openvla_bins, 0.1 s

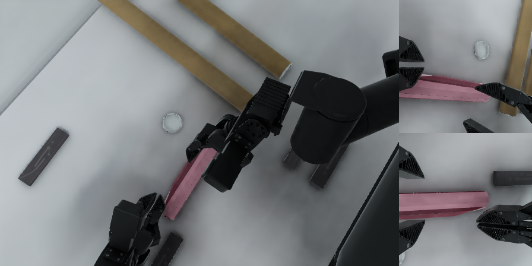R 7 65 790, -37 44 82, -81 -58 -5, 60. L -92 143 788, 26 -43 86, 93 34 -11, 9. Camera 844, 0 -29 -96

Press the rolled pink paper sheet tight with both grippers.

131 127 130 126 138 126 145 129 129 125 128 128 128 28
